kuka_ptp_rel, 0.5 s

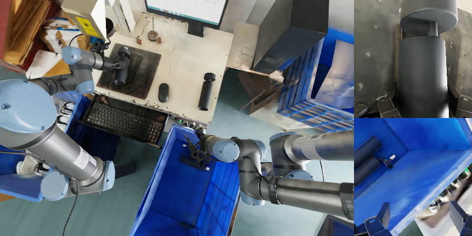R joints 0 -88 -146 -27 77 -33, 198 -119 35, 24 16 -96, 82 49 29, 77. L joints -80 -115 -118 -19 64 6, 617 327 36, 35 -38 -86, -9 -92 37, 61. Camera 102 1 868, 24 0 -97, 0 -100 0

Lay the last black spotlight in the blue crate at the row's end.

R: PTP_REL {A1 -11.57, A2 5.09, A3 2.14, A4 -1.80, A5 3.22, A6 25.00}
R: GRIP(77.4)
L: GRIP(21.0)
